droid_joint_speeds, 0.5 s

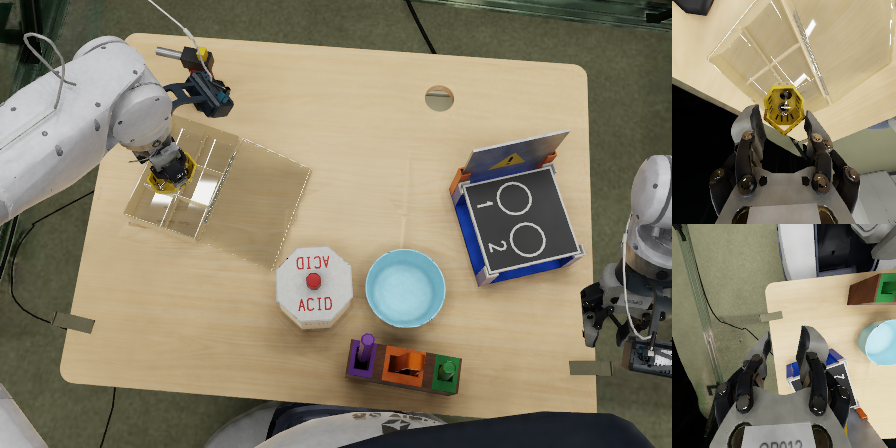R joints 45 -68 -86 -104 -107 -16 -61, 268 -286 152, -49 5 -87, 10 99 0, 36. L joints 1 -44 24 -77 0 -18 -64, 469 323 107, 1 0 -100, -72 -69 -1, 55. Camera 125 50 1030, 29 2 -96, 8 -100 0

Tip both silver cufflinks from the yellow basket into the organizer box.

[0.00, 0.00, 0.00, 0.00, 0.00, 0.00, 0.00, 0.71, 0.02, 0.00, 0.01, 0.04, 0.02, -0.02, 0.04, 0.89]
